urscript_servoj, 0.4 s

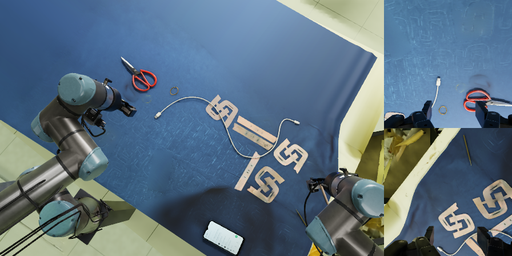R joints 78 -89 104 -120 -87 -56, 572 -325 260, 27 0 -96, -67 72 -19, 64. L joints 73 -109 120 -116 -85 -10, 439 378 267, 28 1 -96, 10 99 4, 65. Camera 277 -1 1140, 23 15 -96, 53 -85 0
servoj([1.3582, -1.5572, 1.8094, -2.0915, -1.5159, -0.9762]) # right
rq_move(68) # right
servoj([1.2753, -1.9098, 2.0887, -2.0197, -1.4814, -0.1823]) # left
rq_move(66) # left

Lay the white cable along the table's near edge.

servoj([1.4913, -1.1462, 1.5015, -2.0721, -1.5613, -1.3136]) # right
rq_move(105) # right
servoj([1.2803, -1.6485, 2.0944, -2.1576, -1.5259, -0.1129]) # left
rq_move(104) # left
